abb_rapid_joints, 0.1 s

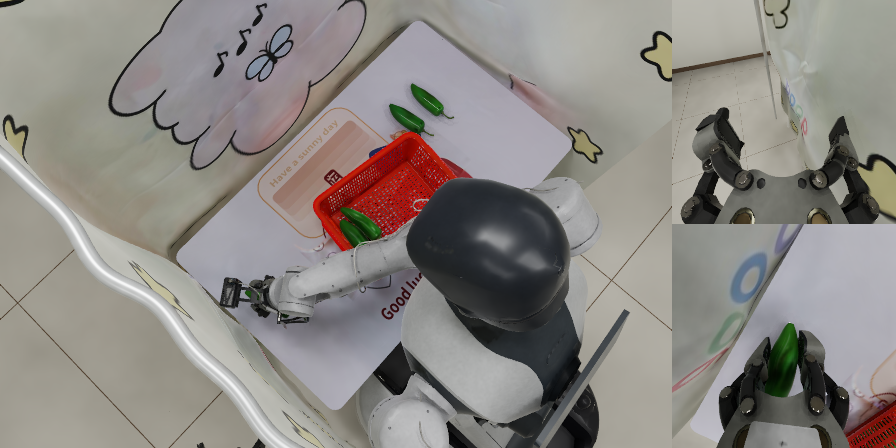R joints -43 -111 27 -51 -65 31 58, 432 212 59, 43 25 -86, 51 -86 1, 37. L joints -18 60 24 -124 28 -46 1, 253 440 342, 88 -39 -27, -40 -92 1, 121. Camera 133 265 1608, 16 -20 -97, -78 -62 0
T_ROB_R: MoveAbsJ [-43.0,-111.0,27.2,-51.0,-65.4,30.6,58.3], vmax, fine, tool0;
T_ROB_R: g_MoveTo 37.1;
T_ROB_L: MoveAbsJ [-18.2,60.4,24.5,-123.9,28.2,-46.0,1.1], vmax, fine, tool0;
T_ROB_L: g_MoveTo 120.6;

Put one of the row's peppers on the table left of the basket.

T_ROB_R: MoveAbsJ [-43.5,-114.9,28.0,-41.2,-64.4,28.2,51.6], vmax, fine, tool0;
T_ROB_R: g_MoveTo 31.5;
